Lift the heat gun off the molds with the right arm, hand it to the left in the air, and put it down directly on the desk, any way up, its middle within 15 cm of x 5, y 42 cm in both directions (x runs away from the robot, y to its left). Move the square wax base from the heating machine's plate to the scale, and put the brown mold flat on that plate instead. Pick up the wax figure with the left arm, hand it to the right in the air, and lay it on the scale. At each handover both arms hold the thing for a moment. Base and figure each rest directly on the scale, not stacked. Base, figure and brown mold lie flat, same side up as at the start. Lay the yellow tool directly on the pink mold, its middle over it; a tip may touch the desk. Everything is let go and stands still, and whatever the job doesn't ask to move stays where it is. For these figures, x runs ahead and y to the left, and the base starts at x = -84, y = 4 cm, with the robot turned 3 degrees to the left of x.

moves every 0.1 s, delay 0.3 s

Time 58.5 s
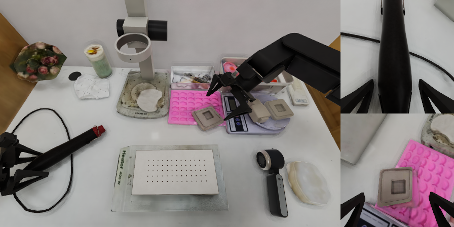C560 R536604314441577473458500591099e616551283 L408617271560577524560478423069e364512228

hold
hold
hold
hold
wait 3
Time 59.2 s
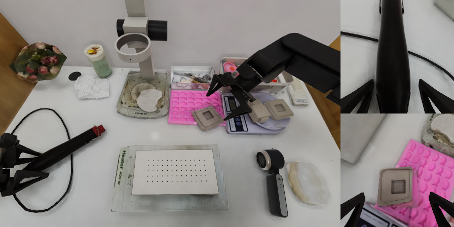C560 R536605314442577473458500591099e616551283 L408617271560577524560478423069e364512228

hold
hold
hold
hold
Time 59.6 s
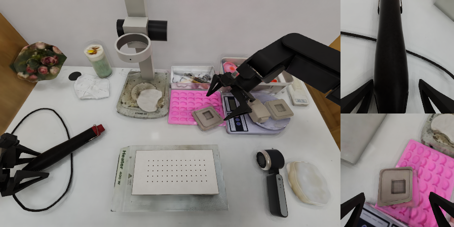C560 R536605314442577473458500591099e616551283 L408617271560577524560478423069e364512228

hold
R497507498 L497488498
R493513496500501500500 L495476496
R487518492499502501500 L490467500
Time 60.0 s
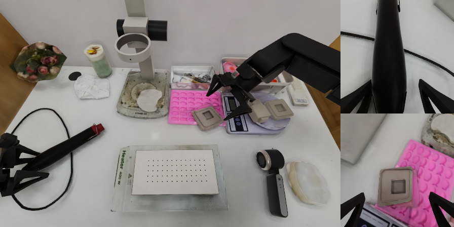C560 R536605314442577473458500591099e616551283 L408617271560577524560478423069e364512226

R485525487e494514498 L492463506504499500500
R483521487498499502500e492512501 L498475506504500500500
R486517488498498501500 L500485508505499500500e501492493
R488516490 L503490505504500500500e501493497
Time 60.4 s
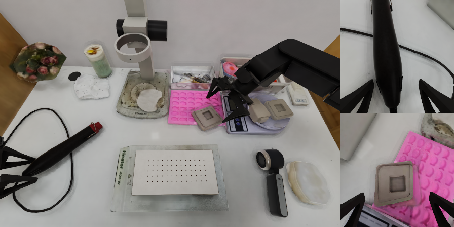C560 R536610315442578477462499592099e615553282 L405611267559578521560475424069e365509220

R490518490 L504491500
R492511494 L504488502505500500500
R493504497e497498504 L502486503505500500500
R495501499e499494505 L503484503506500500500
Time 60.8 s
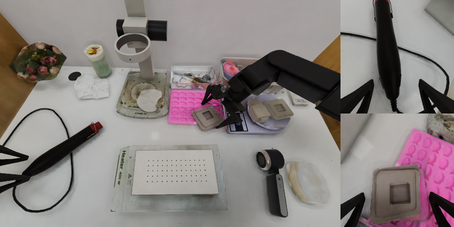C560 R533616312443578476460499592099e614556282 L405607268559578523560477423069e365506216

R499502498 L503483506507500500500
R499500499500499500460 L504481504508500500500
R499500499500500500460 L504481505508500501500
R498500499500500500473 L505479504508500501500
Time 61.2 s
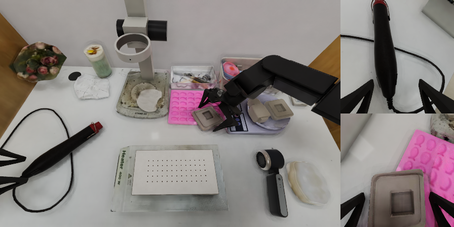C560 R531618311441577475460500592099e613556283 L406604266558578525560480423069e366505212

R498500499500500501485 L505479503508500501500
R499500500500500501485e500493504 L504479503508500501500
R499500499500500500485e500492504 L504481503508500501500
R502501499 L505481505508500500500
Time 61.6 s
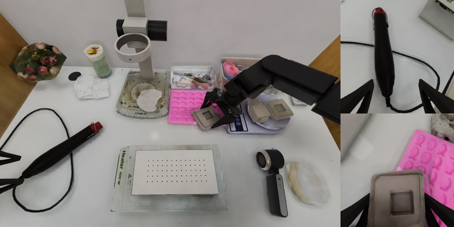C560 R531618311442577475460500592074e612556283 L407599266557576531561486422069e367503206

L505482504507501500500
R500493499 L503483504507500501500
R500487499 L503484504507500500500
R501476500 L503485503506500500500e504493491
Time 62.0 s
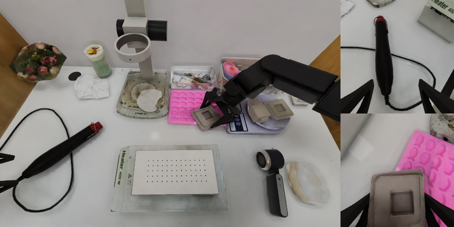C560 R530619312441577475460500592074e613555284 L408595265556575536561492421069e369501200

R499468502 L502487505505500501500e503494493
R499471503 L503490501503501501500
R499478501 L502491500503501500500
R499489500 L500492502503500500500
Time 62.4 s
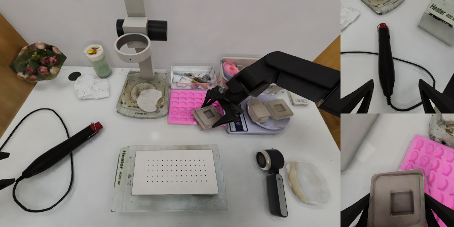C560 R531611311441577474461501592074e614551284 L408591265555573540562497421069e370499197

R499495500 L500493503503500500500
R498498500 L501494503
R498497500 L501494503
R498497500 L501494503
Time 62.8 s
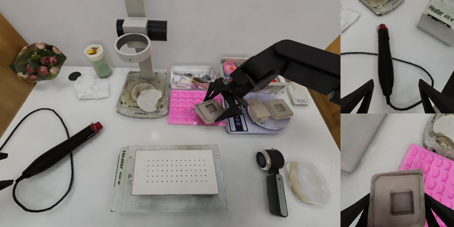C560 R531607311441577475461500592074e616547285 L409590264555573541562497421069e370498196

R498497500 L500495503
R499497501 L500497503
R499498501 L500498502
L500498501
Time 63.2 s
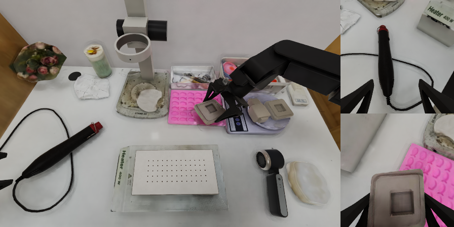C560 R531607311442577475460500592074e615547285 L409590265555573541562498421069e371498195

hold
hold
hold
hold
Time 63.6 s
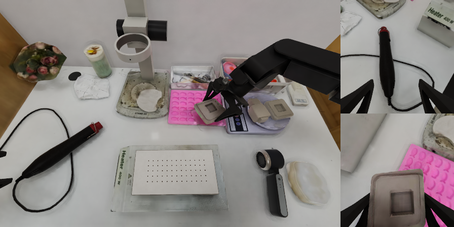C560 R531606311442577475460500592074e616546285 L409589265555572542561499421069e371498195

R497491497500501500490
R495482494500503500490
R493467488501504500490
R491457484501506500490
R487450478502505499490
R483446474501506500490
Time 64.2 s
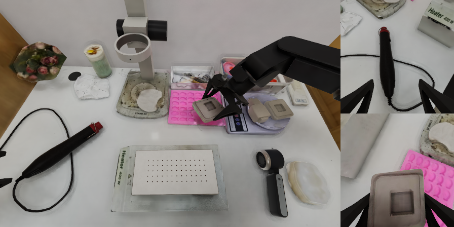C560 R528601310440576477465501594074e617543285 L409589265555572542561499421069e371498195

R478453462501505501490
R476463453502505500490
R472479440501504500490
R469488435501502502490e490524505
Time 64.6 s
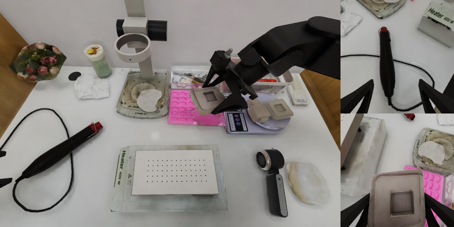C560 R522581304437577486479501598074e621534283 L409589265555572542561499421069e371498195

R468496431500501502490e480537511
R464499428498501503490
R466498431499500503490
R469503432498500503490
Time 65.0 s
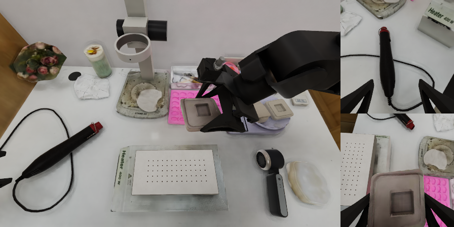C560 R512574284438579498496499600074e618538285 L409589265555572542561499421069e371498195

R480516451497497503490e462551503
R490525469495493502490e491536487
R502528498497502498490
R500525506498504498490
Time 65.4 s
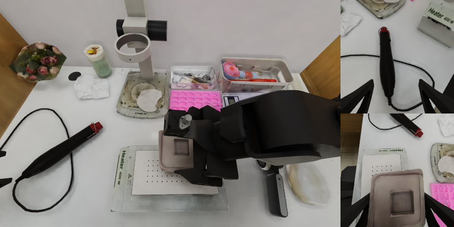C560 R499575262434575500497497600074e604554291 L409589265555572542562499421069e371498195

R498516503
R500510502
R500506502
R500506503
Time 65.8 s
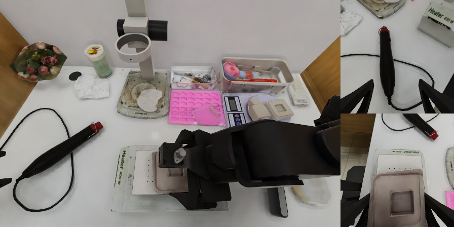C560 R499582261435576499497499600074e602561288 L409589265555572542562499421069e371498195

R500506502499501499523
R500506503499501499523
R500504502500501499518
R500503502
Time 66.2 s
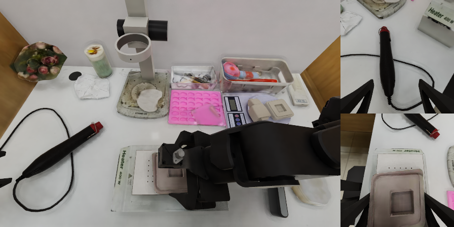C560 R499582261435576499497499600078e602562288 L409589265555572542562499421069e371498195

hold
hold
hold
hold
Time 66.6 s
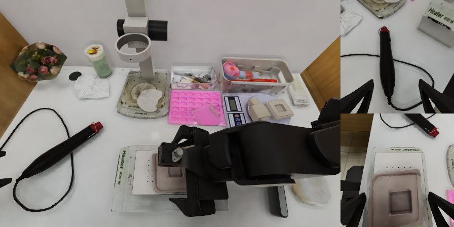C560 R499583262435576500498499600095e602562287 L409589265555572542562499421069e371498195

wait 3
R502489498
R503478498
R502466498
R500459497503498504500
R504472507503498502495
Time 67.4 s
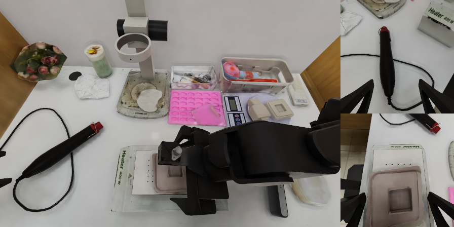C560 R501584262438578499500502600096e602562288 L409589265555572542562499421069e371498195

R507486515501499502495
R523497540503502495485e539458494
R531499561504505491488e546446491
R535500575505507489481
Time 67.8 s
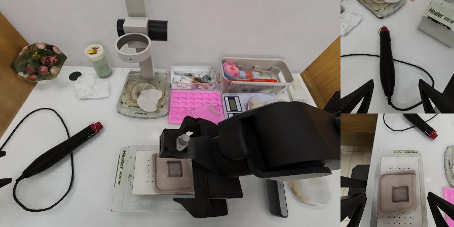C560 R502574261437578496496503600093e603560289 L409589265555572542562499421069e371498195

R533501571503506490488
R531505575503507490480
R530508575502506490487
R522519573502508487487
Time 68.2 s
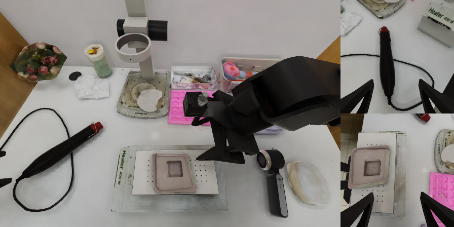C560 R514576278448585495495502600068e616545285 L409589265555572542562499421069e371498195

R516527571501510485495
R502536561500507486492
R495539559500507486495e462495534
R493539557498506486492e456492535
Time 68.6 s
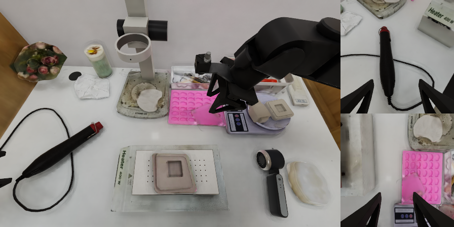C560 R525582305463593500503501600047e618538286 L409589265555572542562499421069e371498195

R496536562499506485495
R493528565494505491490
R491521564490503496492
R496511559493505497493
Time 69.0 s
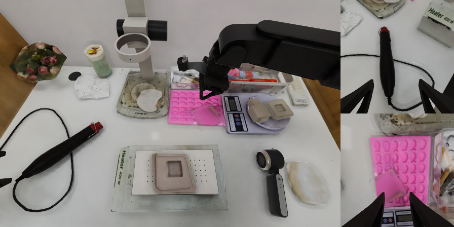C560 R523600326482598499509503600037e604538297 L409589265555572542562499421069e371498195

R499505547495506498500e455485519
R502501527498504498500e475486511
R505496517502502497500
R500493507
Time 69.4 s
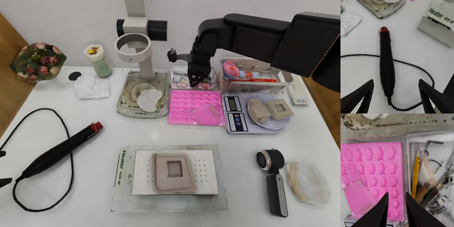C560 R519610345486598484511518598025e584538307 L409589265555572542562499421069e371498195

R500494505
R500494505
R499493505
R500494504
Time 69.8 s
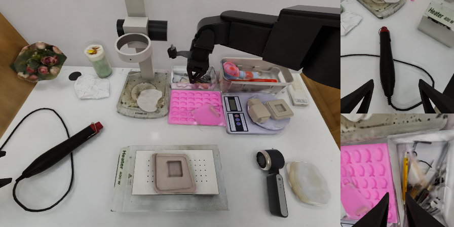C560 R520610348488598484513517598025e579536309 L409589265555572542562499421069e371498195

R500496503
hold
hold
hold
R494504502
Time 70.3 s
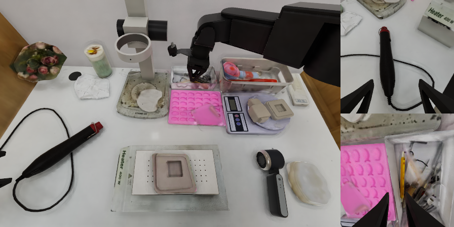C560 R520609349488598486513516598025e578535309 L409589265555572542562499421069e371498195

R487508504499500500500
R479513505497499500500
R474517503497498500500
R483518502
R493520498
R501520495497501499500e489506500
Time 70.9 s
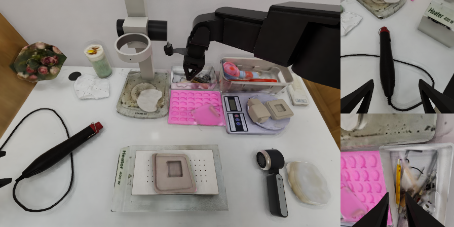C560 R513611353488598485511516598025e571536311 L409589265555572542562499421069e371498195

R501519495497501499500e491506500
R498517495
R494516493
R495515493
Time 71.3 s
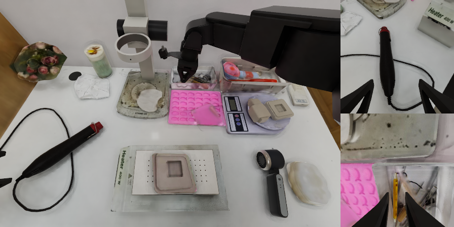C560 R513616353488598484512517598025e565537311 L409589265555572542562499421069e371498195

R498511495
R498507497
R497506496
R497506495
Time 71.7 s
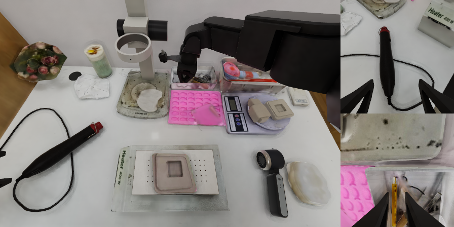C560 R512619353488598484512518598025e563539311 L409589265555572542562499421069e371498195

R497506494
R496506494
R497505494
R497503496
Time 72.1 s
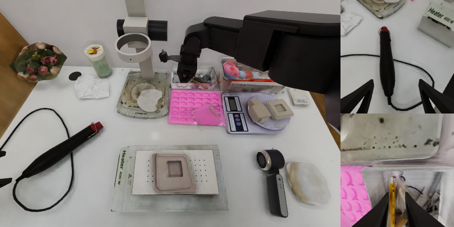C560 R512619353488598484512518598025e562539311 L409589265555572542562499421069e371498195

R499501498
hold
R499501497500500500488
R500501496500500500488
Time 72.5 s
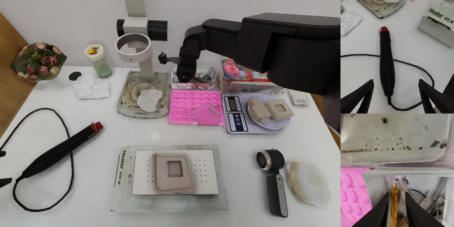C560 R512620352489598483512519598025e562540311 L409589265555572542562499421069e371498195

R500501495500499501482
R501500498500499501488
R505500500500500500494
R505500501500501500494
R505500501500501500494
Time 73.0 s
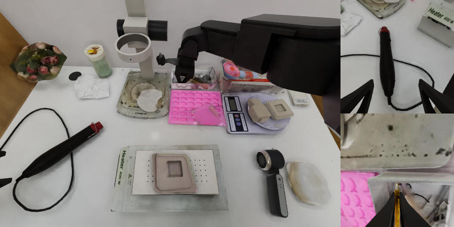C560 R510621351488598483511518598007e562540311 L409589265555572542562499421069e371498195

R505494503
R504487505
R507479506
R509473506
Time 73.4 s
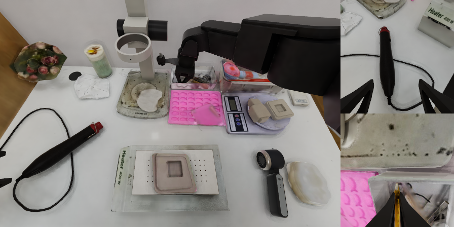C560 R511621351488598483511519598007e563540311 L409589265555572542562499421069e371498195

R516465507
R520461508
R516466507
R510472506
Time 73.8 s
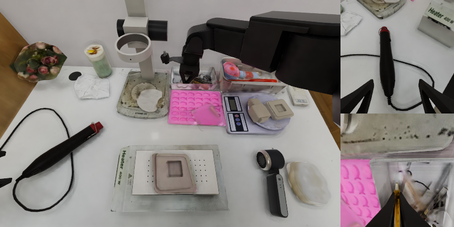C560 R516616351490598481512520597007e568537311 L409589265555572542562499421069e371498195

R500481503
R494486503e499487502
R494488504e496488502
R499489505
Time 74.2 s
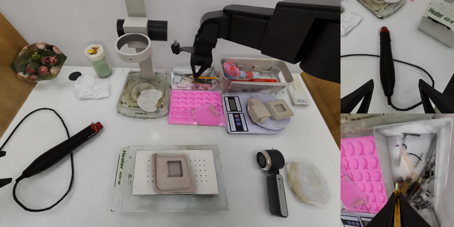C560 R523608352490598481512520597007e575533310 L409589265555572542562499421069e371498195

R497492504
R497493503
R497493503
R497495502
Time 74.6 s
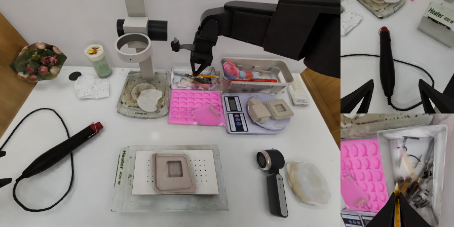C560 R522607352488598482512520597007e576531311 L409589265555572542562499421069e371498195

R498498500
hold
hold
R498500490502500500494
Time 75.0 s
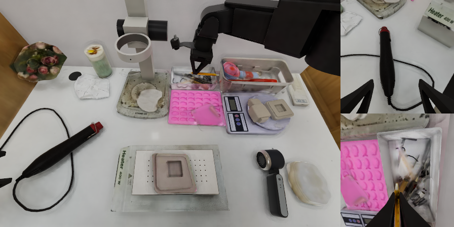C560 R522605353488598483512518598007e576530311 L409589265555572542562499421069e371498195

R497500481504500500494
R498501459507497500494
R498502447510498500494
R489512437507495502494
R480525436505493502494
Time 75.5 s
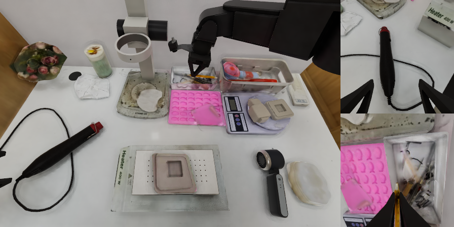C560 R521605348489599492516510598007e582530309 L409589265555572542562499421069e371498195

R480533451500495501494
R485530466497496501494
R494522491
R497519496
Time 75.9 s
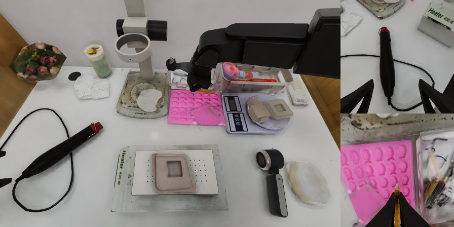C560 R518610332488599502514499599007e592533305 L409589265555572542562499421069e371498195

R500514498
R502511499
R501507500
R501506500
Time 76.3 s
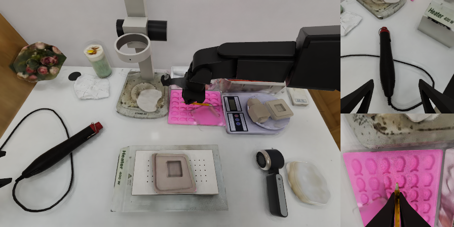C560 R515616326487599501511500599007e590538304 L409589265555572542562499421069e371498195

R501506500499501499524
R501506500499501499524
R500505500499500500519
R500503500
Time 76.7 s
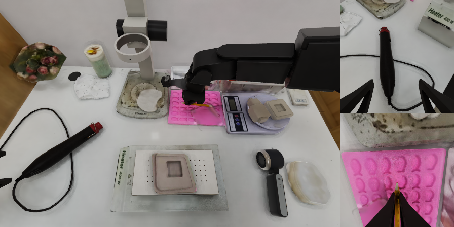C560 R515617326487599501511501599009e590539304 L409589265555572542562499421069e371498195

hold
hold
hold
hold
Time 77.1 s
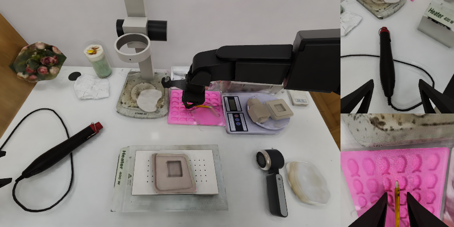C560 R515618326488599500511501599029e590539304 L409589265555572542562499421069e371498195

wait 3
R500492499
R500485499
R499478499
R498474498
R505469497503501504505
R513470493503503506505
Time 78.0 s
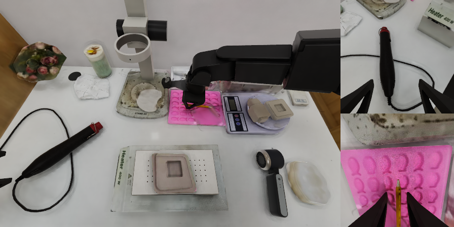C560 R515617324489599498511503599029e591539304 L409589265555572542562499421069e371498195

R526463480503504509514
R531454472504505512512
R534447466504505514517
R533447466505505514511
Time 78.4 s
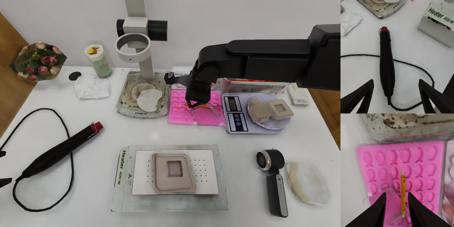C560 R519610322485599500515502599036e598536301 L409589265555572542562499421069e371498195

R523456473505503511511
R516466479504501507506
R504479490503500504500e514497484
R499486496502499502500e506500493
